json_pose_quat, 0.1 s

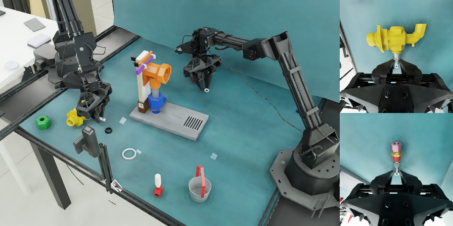R 212 -5 18, -5 -14 -99, 94 -35 0, 21. L -152 203 26, -2 -1 -100, 98 20 -2, 13. Camera -682 -439 796, 61 40 -69, 55 -84 0
{"right": {"position": [0.212, -0.005, 0.018], "rotation": [0.042, 0.819, 0.568, -0.060], "gripper": 0.021}, "left": {"position": [-0.152, 0.203, 0.026], "rotation": [0.005, -0.631, -0.775, 0.011], "gripper": 0.013}}

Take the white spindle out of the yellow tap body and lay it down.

{"right": {"position": [0.211, -0.005, 0.019], "rotation": [0.042, 0.819, 0.569, -0.061], "gripper": 0.022}, "left": {"position": [-0.148, 0.183, 0.029], "rotation": [0.005, -0.628, -0.778, 0.014], "gripper": 0.000}}
